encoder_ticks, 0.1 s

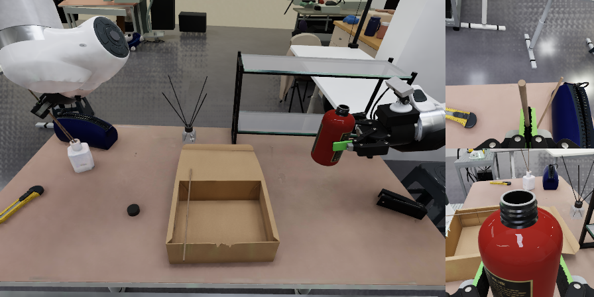R joints 49 -31 -57 -147 56 115 -120, 421 -261 221, 8 96 -26, 100 -8 0, 70. L joints -16 -21 -3 -138 59 109 -129, 481 451 243, 31 76 -57, 94 -17 28, 3. Camera -54 20 554, 78 -3 -62, 0 -100 4
2603,1690,1396,372,2687,3360,678,70,1870,1811,2014,477,2722,3291,577,3

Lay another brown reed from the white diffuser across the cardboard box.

2603,1690,1396,372,2687,3360,678,29,1867,1775,2010,501,2694,3254,637,0
